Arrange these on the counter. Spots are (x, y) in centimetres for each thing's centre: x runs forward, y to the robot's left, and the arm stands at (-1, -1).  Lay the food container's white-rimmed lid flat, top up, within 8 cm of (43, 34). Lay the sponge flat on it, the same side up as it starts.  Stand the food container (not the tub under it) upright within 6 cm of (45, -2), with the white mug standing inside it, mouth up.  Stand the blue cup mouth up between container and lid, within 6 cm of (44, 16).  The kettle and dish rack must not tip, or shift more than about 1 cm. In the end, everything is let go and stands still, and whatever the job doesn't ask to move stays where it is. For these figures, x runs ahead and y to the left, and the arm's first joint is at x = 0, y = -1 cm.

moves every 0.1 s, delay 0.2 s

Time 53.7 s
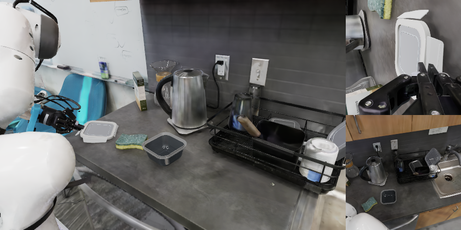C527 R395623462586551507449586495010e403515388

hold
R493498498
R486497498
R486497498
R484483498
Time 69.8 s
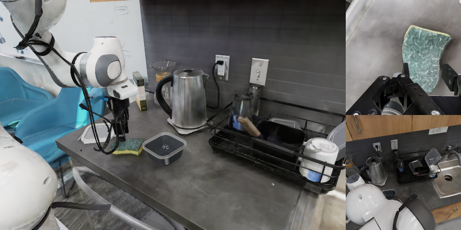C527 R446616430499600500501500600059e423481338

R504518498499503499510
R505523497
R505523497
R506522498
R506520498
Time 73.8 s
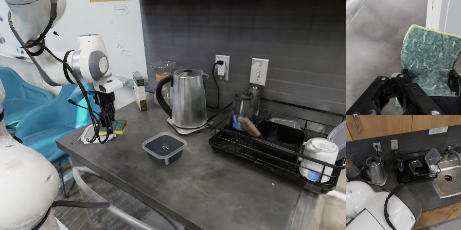C527 R430616445501600502491498600055e425483346

R470500531497494501490
R469501532497494501490
R468503533498494501490
R468503533498493501490
R471504529498494501490
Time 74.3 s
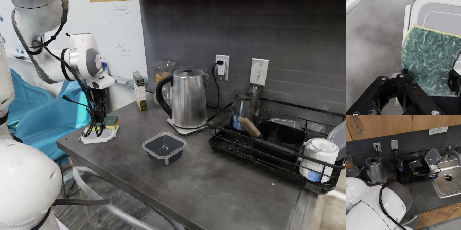C527 R420616455500600502483498598055e427486354

R480511521497496501490
R488516514497498500490
R494519510
R496518508
R497515508
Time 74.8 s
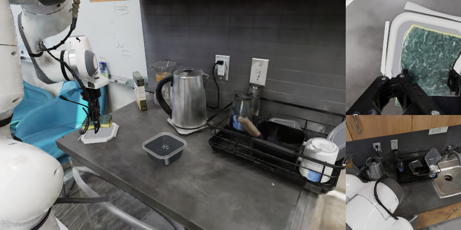C527 R412619461500600501477499597054e428489362

R497512509
R497510509
R497510509
R497510509
R497509509
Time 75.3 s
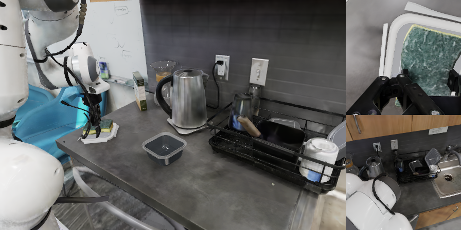C527 R411624461499600500477500597054e430492366

R497506509
R498503508
R498502508
R499501508
R499501508
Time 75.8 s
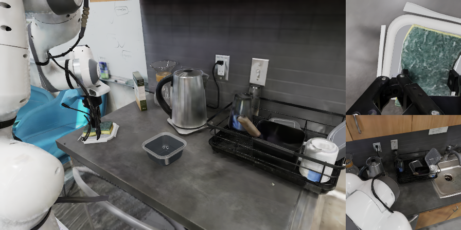C527 R411627462499600499477500597054e430493367

R498501506
R498501504
hold
hold
R502500498
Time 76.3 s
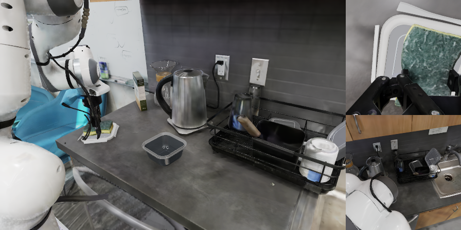C527 R410627464500600500477500597054e430494368

R502499498
R501499498
R501499498
hold
hold
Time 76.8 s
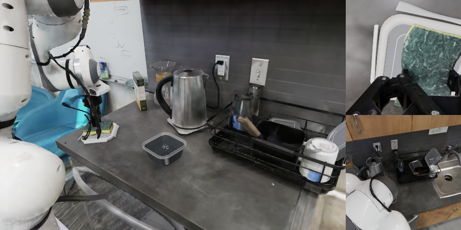C527 R411627464500600500477500597054e430494369

R500499499500499500535
R500499499500499500535
R500499499500499500535
R500499499500499500527
R500499499500499500514
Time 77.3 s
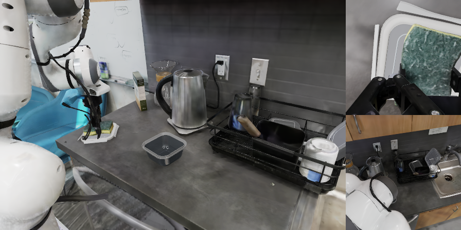C527 R411627464500600499477501597061e430494369

hold
R502478498
R504457497
R516452492502499497500
R527453484502499496500
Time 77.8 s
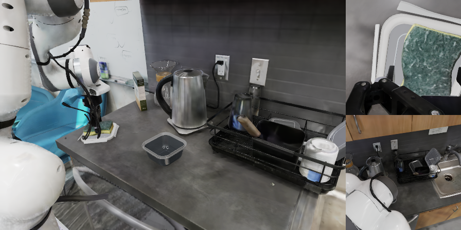C527 R411627464500600499477501597088e430494369

R534461477503500495500
R527476475502500497500
R529482472502500497500
R532483471502499497500
R537481471502499495500
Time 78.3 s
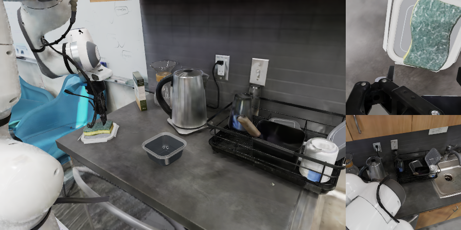C527 R421612462508600502475500597088e428488358

R531483475503500496500
R532482475503500495500
R534481474504499495500
R540480473504498494500
R534483477504498494500
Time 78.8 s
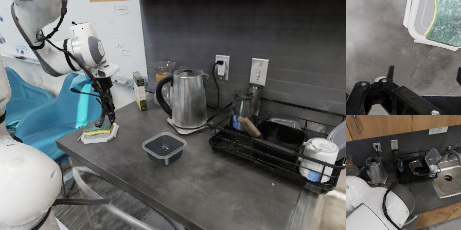C527 R431608456513599502475501597088e426484351

R535482477505498494500
R535482477505498493500
R540481475505498492500
R533483479504498494500
R533483478505498494500
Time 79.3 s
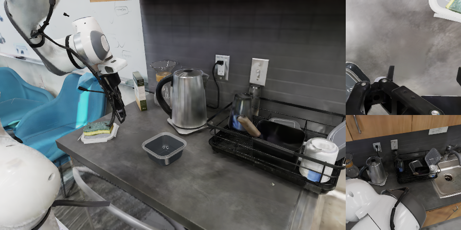C527 R444602450520598504474501597088e423482342

R535482478505497493500
R540480476505497492500
R532483478504498494500
R533482478505498494500
R534481478505497493500
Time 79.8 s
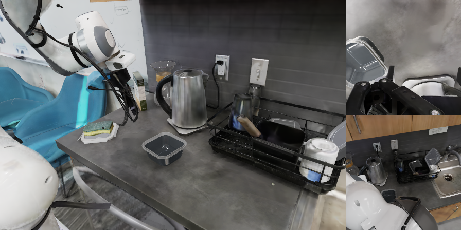C527 R459596443528596507473501596088e420480334

R539480476505497492500
R531484478504497494500
R531483478505498494500
R533482478505497493500
R537480476505497492500
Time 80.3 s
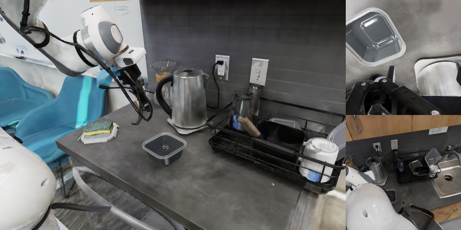C527 R471591438535593509472501596088e418480328

R530483479504497494500
R531483479504498494500
R533482480505497493500
R538481479505497492500
R530485482504497494500
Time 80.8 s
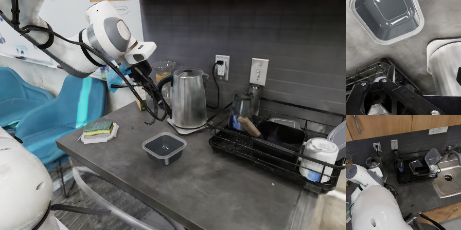C527 R485585431543590512470501595088e415480323

R531485484504498494500
R534485486505497493500
R540484487505497492500
R532487488504497494500
R533489492504498494500
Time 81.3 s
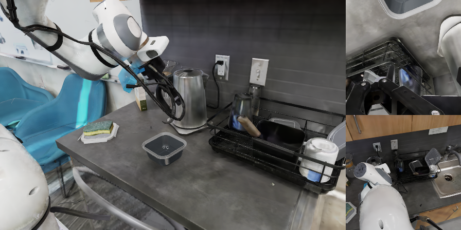C527 R497581427549586515469501595088e414480322

R535491498504497494500
R542491502504497493500
R535494505504498495500
R537498513504499497500
R540502521505499497500
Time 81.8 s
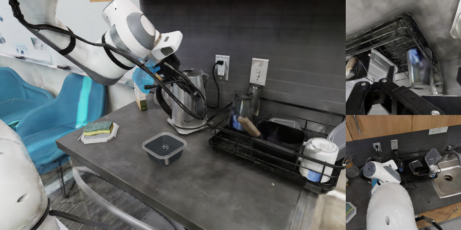C527 R513576423557580519466502594088e415480323

R545503527505499496500
R538505525505500498500
R537508529504499499500
R537508533504499498500
R539507535505499497500
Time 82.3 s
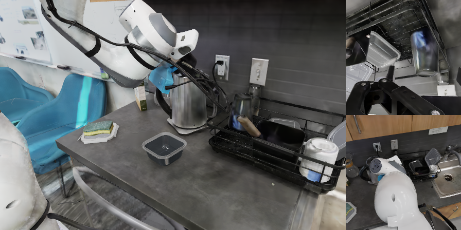C527 R526575426562575521466503594088e423480329

R533507531505499498500
R530508529505499499500
R526507527504499500500
R523505524504499500500
R520504522504499500500
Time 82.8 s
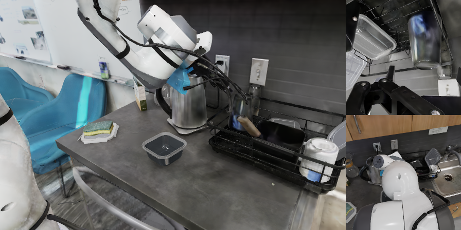C527 R538577434566572522465503594088e435482337

R517504519504499500500
R514504516504499500500
R512504514503499500500
R511504513503499500500
R511504512503499500500
